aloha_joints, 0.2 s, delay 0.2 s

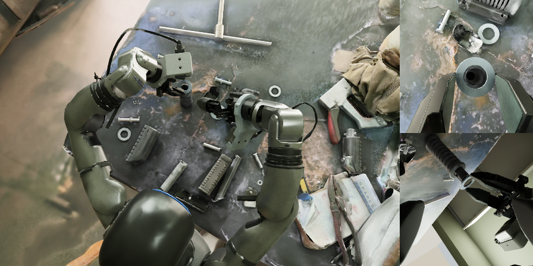R joints -127 -34 88 55 -61 -78 -33, 316 55 182, 0 75 -66, -61 52 60, 82. L joints -92 72 -46 4 -36 73 -68, 328 153 133, 32 -47 -82, -81 -58 2, 36. Camera 97 -35 857, 20 12 -97, 51 -86 0
[-1.598, 1.259, -0.810, 0.067, -0.628, 1.277, -1.188, 0.44, -2.221, -0.594, 1.527, 0.964, -1.073, -1.368, -0.580, 1.00]

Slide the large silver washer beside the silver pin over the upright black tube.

[-1.577, 1.260, -0.802, 0.060, -0.634, 1.276, -1.177, 0.29, -2.221, -0.594, 1.527, 0.964, -1.073, -1.368, -0.580, 1.00]
